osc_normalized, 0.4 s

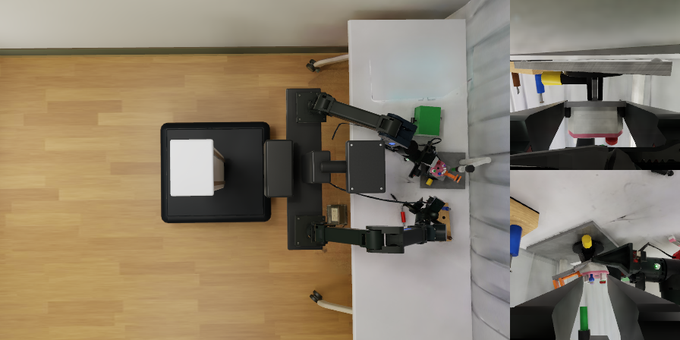R 442 -125 121, 33 64 -70, -86 50 6, 27. L 512 9 56, 86 -48 -15, 49 87 1, 68. Camera -266 -50 1983, 2 2 -100, 100 1 2

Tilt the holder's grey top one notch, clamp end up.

[-0.077, 0.011, -0.045, -0.011, 0.316, -0.308, 0.38, 0.139, -0.048, 0.006, -0.015, -0.012, -0.002, -0.18]
